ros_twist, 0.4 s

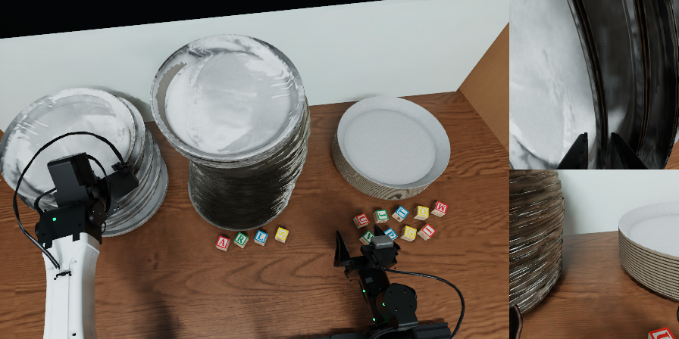R 243 -235 176, 99 6 -8, 6 -100 -6, 92. L 384 361 259, 57 36 -74, -65 -36 -68, 16. Camera 54 11 912, 46 -3 -89, -10 -99 -2

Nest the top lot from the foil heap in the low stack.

right_twist: {linear: {x: 0.000, y: 0.000, z: 0.000}, angular: {x: 0.00, y: 0.00, z: 0.00}}
right_gripper: {position: 0.092}
left_twist: {linear: {x: 0.000, y: 0.001, z: -0.006}, angular: {x: 0.00, y: -0.01, z: 0.01}}
left_gripper: {position: 0.011}
